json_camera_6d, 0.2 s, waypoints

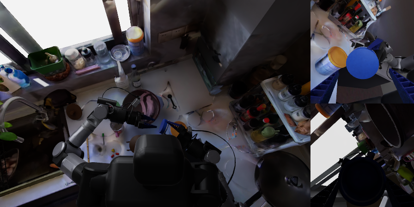R 51 128 1042, -77 -59 24, -36 72 60, 82. L -5 104 1029, 97 18 15, 9 27 -96, 100. Camera 1263, 2 -34 -94
{"right": {"position": [0.051, 0.128, 1.042], "rotation": [0.521, -0.377, 0.766, -0.360, 0.716, 0.598], "gripper": 0.082}, "left": {"position": [-0.005, 0.104, 1.029], "rotation": [0.213, -0.946, -0.243, 0.094, 0.268, -0.959], "gripper": 0.100}}

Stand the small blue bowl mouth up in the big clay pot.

{"right": {"position": [0.035, 0.111, 1.058], "rotation": [0.543, -0.542, 0.641, -0.134, 0.698, 0.704], "gripper": 0.050}, "left": {"position": [-0.048, 0.097, 1.028], "rotation": [0.237, -0.947, -0.218, 0.220, 0.271, -0.937], "gripper": 0.101}}
